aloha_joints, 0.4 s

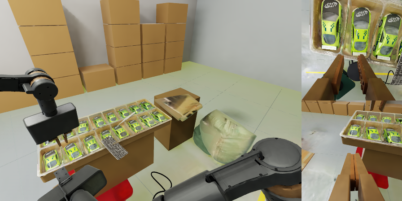R joints 14 118 147 66 5 -45 -78, 563 270 85, 57 68 -47, 76 -65 -1, 0. L joints -65 69 39 -80 -115 71 -92, 706 342 105, 12 11 -99, 71 -71 0, 16. Base. Camera 299 2 518, 87 0 -49, 0 -100 0
[-1.138, 1.213, 0.689, -1.398, -2.008, 1.241, -1.600, 0.22, 0.252, 2.053, 2.572, 1.153, 0.089, -0.778, -1.353, 0.00, 0.000, 0.000, 0.000]

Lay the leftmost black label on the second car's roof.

[-1.138, 1.213, 0.689, -1.398, -2.008, 1.241, -1.600, 0.22, 0.252, 2.053, 2.572, 1.153, 0.089, -0.778, -1.353, 0.00, 0.012, 0.016, -0.027]
